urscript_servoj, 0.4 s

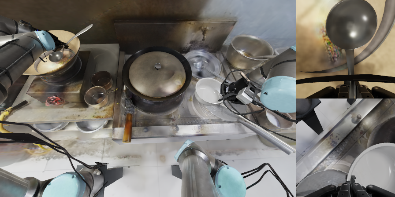R joints 48 -119 122 -93 -80 3, 333 -363 263, 12 12 -99, 70 70 17, 3. L joints 104 -66 85 -135 -122 70, 716 475 281, 51 -41 -76, 82 51 27, 12. Camera 80 4 753, 48 -3 -88, -4 -100 1
servoj([0.8421, -2.0749, 2.1214, -1.6240, -1.3983, 0.0554]) # right
rq_move(246) # right
servoj([1.8162, -1.1543, 1.4750, -2.3636, -2.1213, 1.2194]) # left
rq_move(220) # left

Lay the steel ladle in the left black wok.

rq_move(255) # right
servoj([1.8179, -1.1510, 1.4799, -2.3723, -2.1226, 1.2207]) # left
rq_move(255) # left
